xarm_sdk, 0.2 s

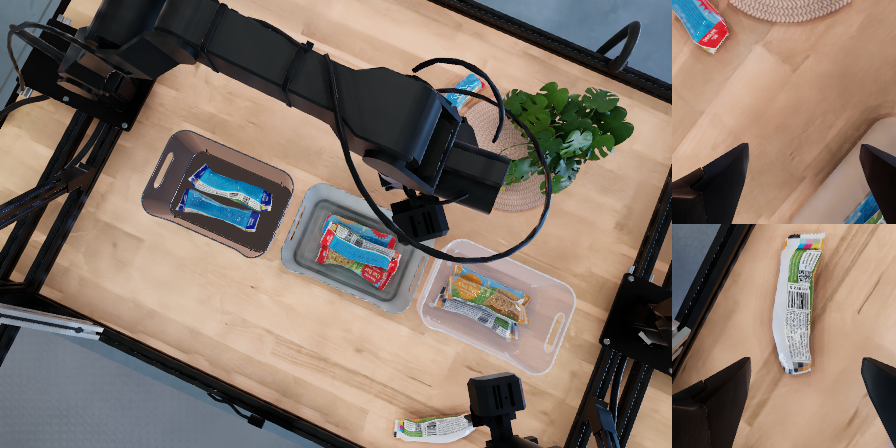R -254 -248 104, -20 15 -97, 86 51 -9, 58. L 37 -22 110, 16 -16 -97, -78 -63 -2, 60. Camera -120 17 697, 9 4 -99, 41 -91 0
right.set_servo_cartesian([-253.9, -248.1, 103.5, -174.6, -13.4, 119.4])
right.set_gripper_position(620)
left.set_servo_cartesian([37.1, -21.9, 109.7, -178.6, -13.1, -51.5])
left.set_gripper_position(641)

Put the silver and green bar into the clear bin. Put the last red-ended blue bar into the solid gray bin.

right.set_servo_cartesian([-253.8, -247.9, 103.4, -174.6, -13.4, 119.4])
right.set_gripper_position(623)
left.set_servo_cartesian([69.3, -24.3, 106.4, -179.8, -15.4, -43.7])
left.set_gripper_position(642)
